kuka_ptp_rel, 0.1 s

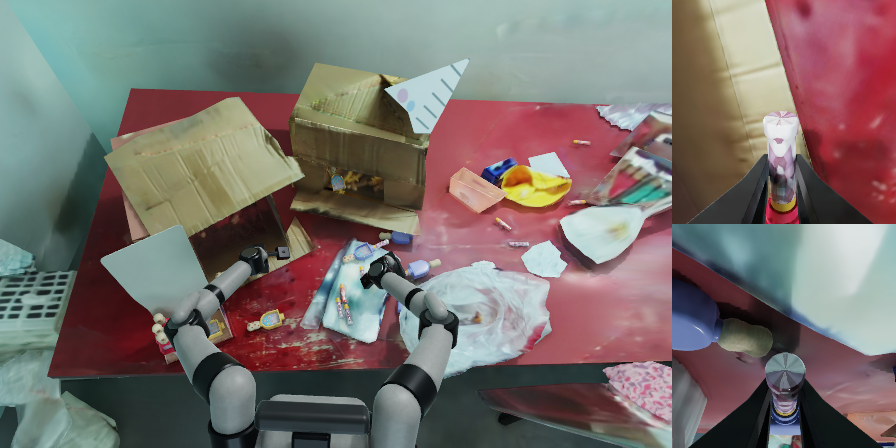R joints -58 24 -79 -65 -39 27 -68, 546 -232 67, 18 -48 -86, 93 38 -2, 17. L joints -49 35 -57 -75 -9 40 -52, 547 250 70, 19 3 -98, -94 -29 -19, 17. Camera -98 -38 1332, 55 2 -83, 6 -100 1

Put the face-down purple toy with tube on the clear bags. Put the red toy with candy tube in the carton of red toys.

R: PTP_REL {A1 -0.28, A2 0.10, A3 -0.70, A4 -1.33, A5 -0.19, A6 -0.17, A7 0.17}
R: GRIP(1.6)
L: PTP_REL {A1 0.11, A2 -0.74, A3 0.49, A4 1.31, A5 -0.66, A6 -0.80, A7 0.20}
L: GRIP(1.8)
